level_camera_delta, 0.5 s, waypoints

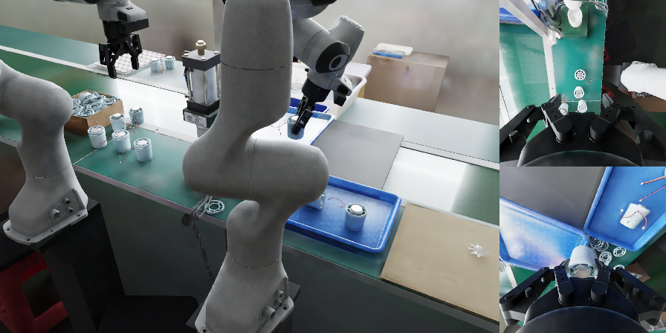R 135 579 1064, -37 92 8, -14 3 -99, 52. L -378 449 1162, -1 100 -3, -49 -4 -87, 85. Camera 744, 0 57 82, 100 1 0

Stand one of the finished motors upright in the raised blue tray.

R416520628497540501460
